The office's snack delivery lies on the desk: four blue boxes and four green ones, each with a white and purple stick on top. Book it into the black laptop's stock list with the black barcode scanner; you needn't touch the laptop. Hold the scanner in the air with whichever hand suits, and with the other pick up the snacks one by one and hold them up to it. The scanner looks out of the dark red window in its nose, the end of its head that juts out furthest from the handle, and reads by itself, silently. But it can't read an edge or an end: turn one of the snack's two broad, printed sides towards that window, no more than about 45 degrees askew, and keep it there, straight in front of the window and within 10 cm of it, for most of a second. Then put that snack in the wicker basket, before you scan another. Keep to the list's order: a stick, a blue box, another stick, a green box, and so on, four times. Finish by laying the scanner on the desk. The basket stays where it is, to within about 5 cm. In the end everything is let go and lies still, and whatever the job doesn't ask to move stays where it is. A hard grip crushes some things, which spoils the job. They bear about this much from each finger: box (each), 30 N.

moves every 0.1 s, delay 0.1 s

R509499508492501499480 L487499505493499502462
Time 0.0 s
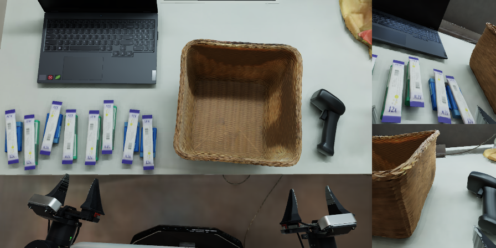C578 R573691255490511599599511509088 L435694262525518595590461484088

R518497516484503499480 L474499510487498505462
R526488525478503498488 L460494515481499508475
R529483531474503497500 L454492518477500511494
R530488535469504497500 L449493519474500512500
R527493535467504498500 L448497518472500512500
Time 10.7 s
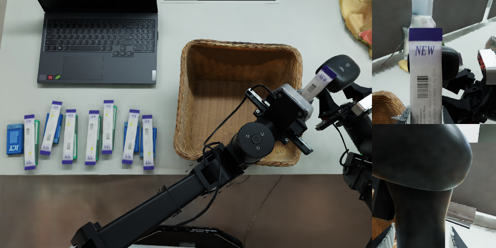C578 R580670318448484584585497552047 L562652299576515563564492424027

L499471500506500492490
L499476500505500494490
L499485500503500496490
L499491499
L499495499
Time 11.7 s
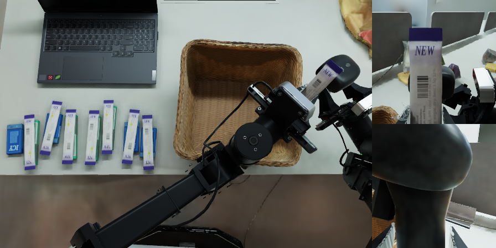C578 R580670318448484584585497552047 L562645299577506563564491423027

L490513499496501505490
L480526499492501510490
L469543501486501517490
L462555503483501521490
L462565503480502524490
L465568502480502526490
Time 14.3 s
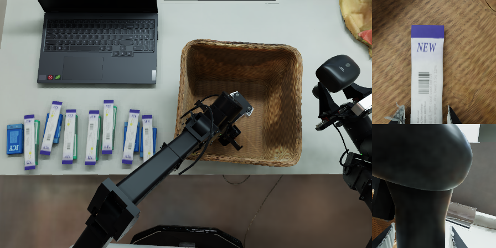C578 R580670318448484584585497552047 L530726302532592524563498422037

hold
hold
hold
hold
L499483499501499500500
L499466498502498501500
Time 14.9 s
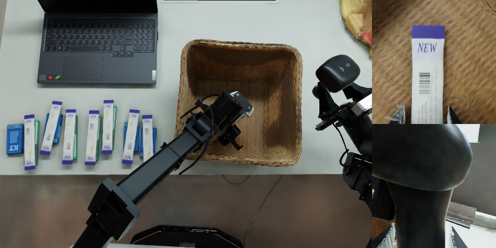C578 R580670318448484584585497552047 L529726302532592524563499422037

L497442496503495503500
L495425494505492504500
L483424489505489505500
L471430487504488505500
L458439487503486505500
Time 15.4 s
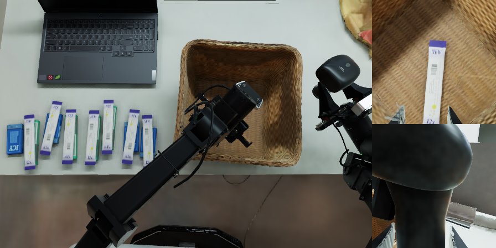C578 R580670318448484584585497552047 L527698301525591533569508428037

L450443487504485504500
L438454489504484503500
L433464489504484502500
L429477492504484500529
L429485493504484499529
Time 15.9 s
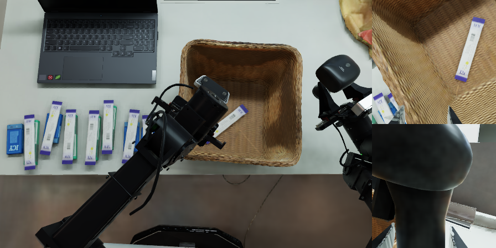C578 R580670318448484584585497552047 L501676296511590542582516445043

L428495494503485498518
L428502495503485497500
L430509495502487497500
L433513495502488496500
L434517495502489496500
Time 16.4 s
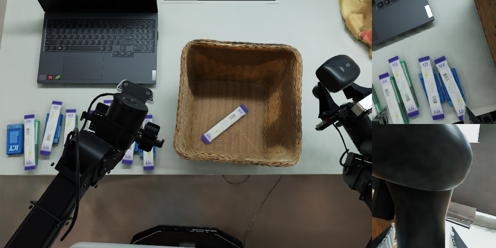C578 R580670318448484584585497552047 L465677293502589545593515467066

L434518495502490496500
L434520496502491495500
L435521497501492495500
L435523497501492496500
L436524497501492496500
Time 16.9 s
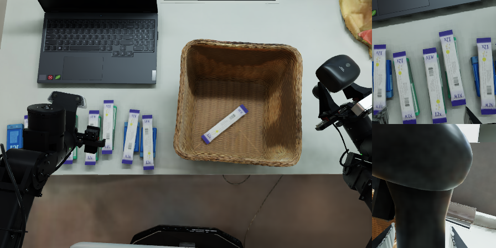C578 R580670318448484584585497552047 L430687292498589545599509486066

L436526497501492496500
L436527497502493496500
L437529497501493496500
L438530498501494496500
L443531499501494496500
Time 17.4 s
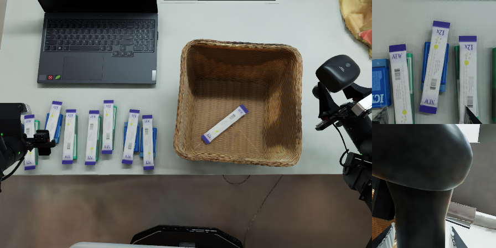C578 R580670318448484584585497552047 L398701290496590543600503503066

L447532499501495497500
L464529500502497498500
L477526502502499498500
L491514503
L499505503
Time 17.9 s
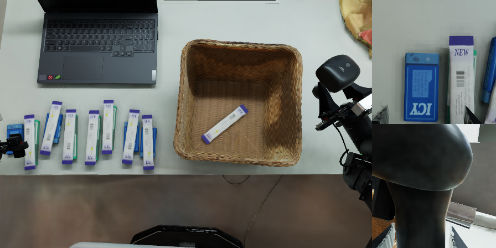C578 R580670318448484584585497552047 L378714289495591542599500511066

L502499502
L502499502
L502500502
L502499502
L502500501
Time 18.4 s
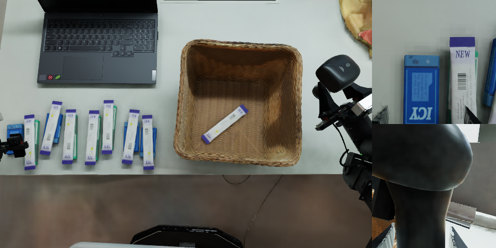C578 R580670318448484584585497552047 L378715290496590543599499510066

hold
hold
hold
hold
L495508505500500500486
L490517510500501500486
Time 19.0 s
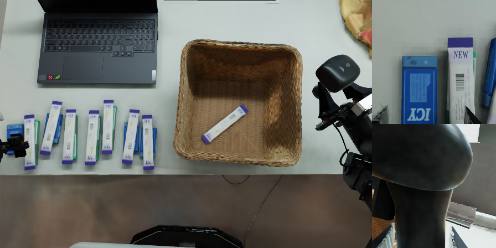C578 R580670318448484584585497552047 L378715290497590544599499510064

L490526509500501500492
L493527506
L496521503
L498516502
L499508501500500501483
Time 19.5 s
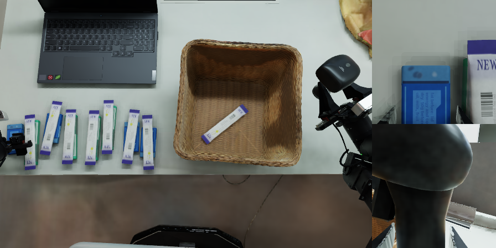C578 R580670318448484584585497552047 L375726293497590544600499509053

L500505500500500500483
L500503500500500500490
L500502500500500500494
L500502500499500500494
L500502499499500500494
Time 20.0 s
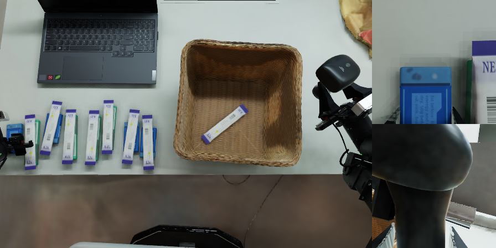C578 R580670318448484584585497552047 L375727293497590544600499509043

L500502499499500500504
L500502499
L500502499
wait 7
L501484499501501499490
L501466499502502499490
L516449501506505497490
L529439507513508496490
L551446509515510494490
L564454510515511493490
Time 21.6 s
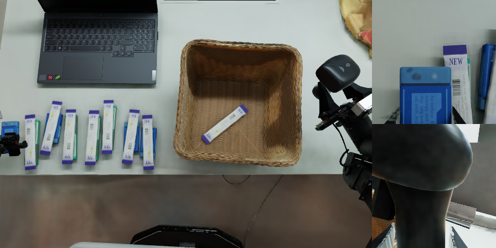C578 R580670318448484584585497552047 L381711292502587549600496503043

L571460510515511492490
L571461510515510492490
L570463511515509493490
L570463511515508493490
L571464510515508492490
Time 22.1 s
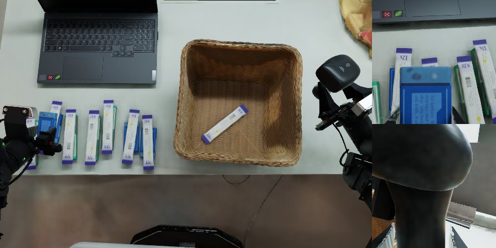C578 R580670318448484584585497552047 L414696294520576562598487484043

L570464509515507493490
L569465509515507493490
L569465509515506493490
L569465509515506493490
L568464509515506492490
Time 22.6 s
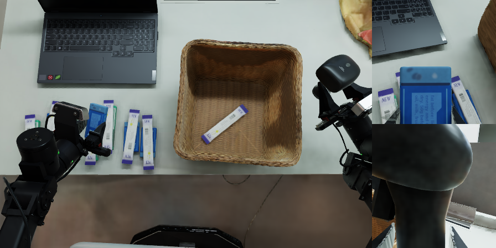C578 R580670318448484584585497552047 L449685295536563569593483467043

L569464509515506492490
L569463509514506492490
L569461509515506492490
L570461509515507491490
L570461508515507491490
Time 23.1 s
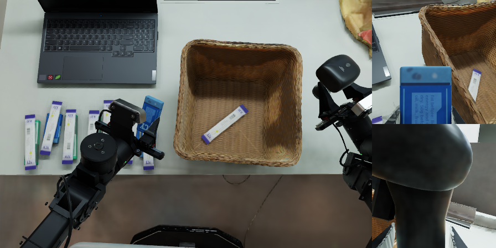C578 R580670318448484584585497552047 L483675296550548573586483452043

L570460507515507491490
L569459507514507490490
L569459507514507490490
L569459506514507490490
L569459504514507491490
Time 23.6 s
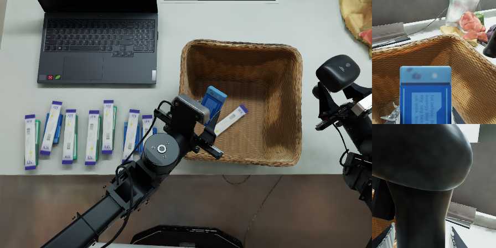C578 R580670318448484584585497552047 L517664298563531571577484439043

L568459504514507491490
L568459504514507491490
L563461503514507491490
L558462502513507492490
L543466501511506493490
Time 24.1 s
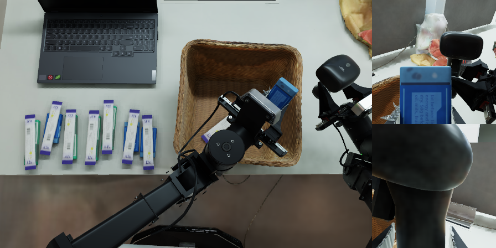C578 R580670318448484584585497552047 L551654299573513567568489428043

L531470500508505494490
L515476499505503495490
L504481498503502496490
L499483498503501497490
L498483498503501496490
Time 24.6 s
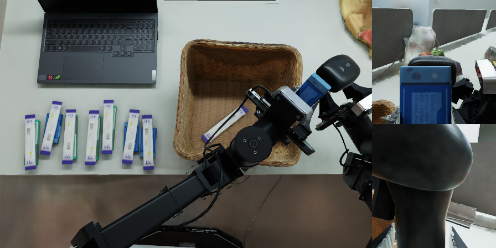C578 R580670318448484584585497552047 L562650299576507564565491424043

L498483498503501496490
L498483498503501496490
L499486497502501497490
L499488498502501497490
L498490498
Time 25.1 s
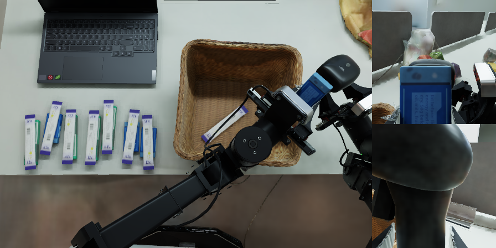C578 R580670318448484584585497552047 L562648299577505564564491424043

L499493499
L499497499
hold
hold
L495515500495501505490
L489529499490502510490
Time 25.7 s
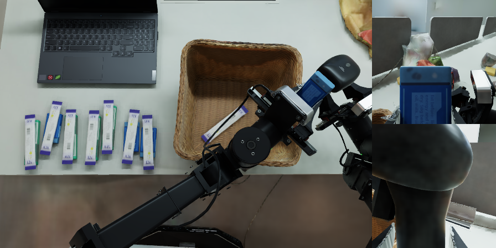C578 R580670318448484584585497552047 L562646298577503563563491423043

L485547500484503517490
L481558502480503520490
L481566502477504522490
L482569501477504523490
L485569501477504523490
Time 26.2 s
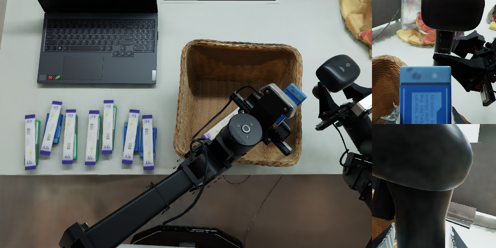C578 R580670318448484584585497552047 L554666299575538554562489422043

L486573501477504524490
L486576499477505524490
L486575497478505524490
L487576495480504522490
L488577493481504521490
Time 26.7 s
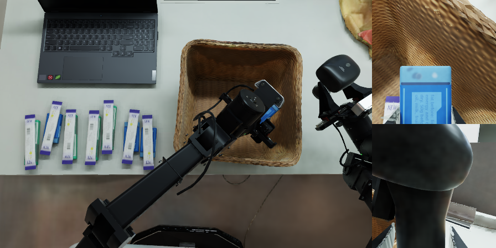C578 R580670318448484584585497552047 L549697301557575532562486423043

L490568493486503516490
L493559492490503511490
L496540496495502505490
L498531498497501503490
L499518499498500502514
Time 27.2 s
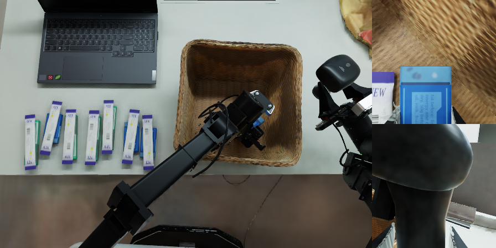C578 R580670318448484584585497552047 L545722299543588518562485423043

L499511499499500501513
L499507498499500501509
L498506498
L498504499
L498504498
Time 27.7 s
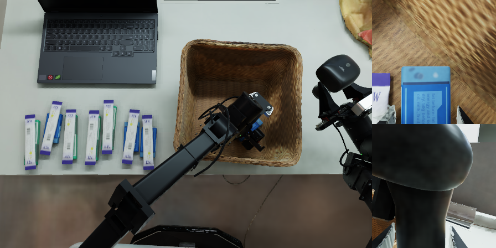C578 R580670318448484584585497552046 L546725299543588518562485423054

L498503498
L499503499
L499502499
hold
L499503499
hold
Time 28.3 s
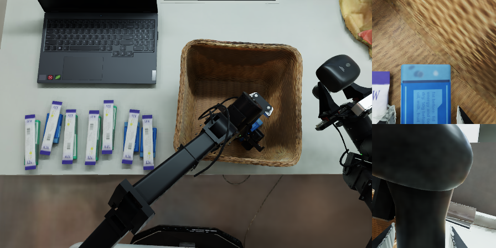C578 R580670318448484584585497552046 L545725299542589517562485423054

hold
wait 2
L497483500
L493467500500498501500
L482447498501495502500
L471437496501493503500
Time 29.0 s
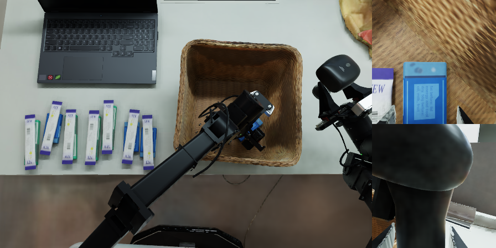C578 R580670318448484584585497552046 L544719298542589517563485424054

L462433496502490504500
L457436495502489504500
L451443492502488505500
L448447491502488505500
L442454491502486505500
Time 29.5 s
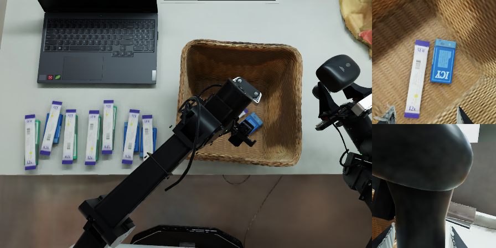C578 R580670318448484584585497552046 L527689297535590526573490433054

L437462491501485505500
L432473491501485505496
L429481492501485504500
L428493493502485503500
L428500495502485502500
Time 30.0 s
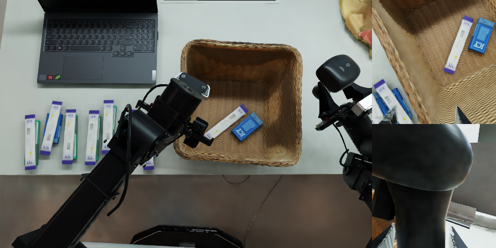C578 R580670318448484584585497552046 L496674293523592533587496450051

L429508496502486502500
L430513497502487502500
L431517497502488502500
L432519497502488501500
L434521496502489501500
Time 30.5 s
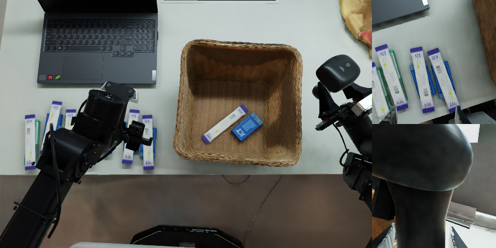C578 R580670318448484584585497552046 L461680292513592538596498472051

L435522496502490501500
L435524496501491501500
L435525497501491500500
L436527496501491500500
L437528496501491501500
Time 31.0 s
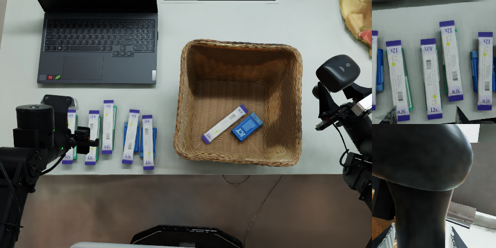C578 R580670318448484584585497552046 L428692290505592539600498491051

L437530497501491501500
L437531497501491501500
L441533497501492501500
L447533498501494501500
L464529500501497501500
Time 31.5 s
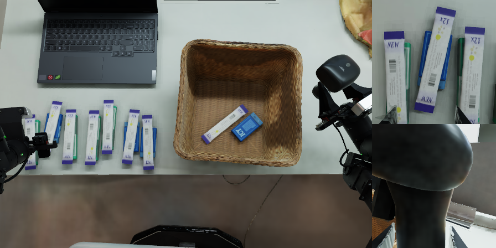C578 R580670318448484584585497552046 L398707288497592540600499509051

L477527501501498500500
L490515502
L498506503
L500500502
hold
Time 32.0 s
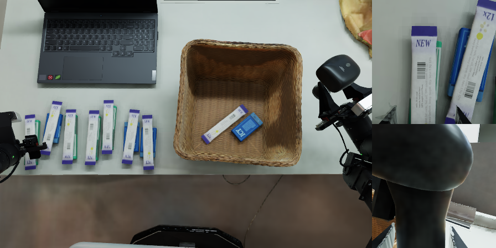C578 R580670318448484584585497552046 L389715288496591541599499512051

hold
hold
L497512505500501500489
L494522508500501500489
L495524506500501500493
L497518503
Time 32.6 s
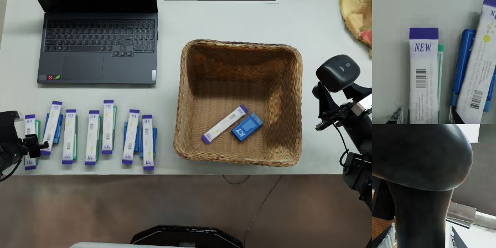C578 R580670318448484584585497552046 L389720290497592540599499511041

L498509502
L499504501
hold
hold
hold
